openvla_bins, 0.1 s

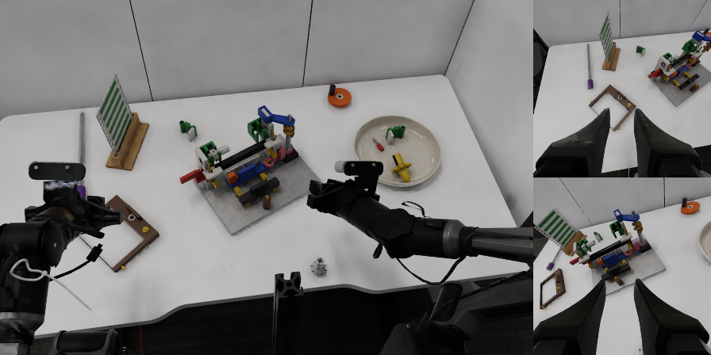R 107 16 1000, -45 -34 82, 88 -1 48, 31. L -291 44 875, 2 -19 98, 100 2 -2, 25. Camera 1039, 0 -57 -82

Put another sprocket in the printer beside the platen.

126 140 129 127 130 123 83 128 128 128 128 128 128 62
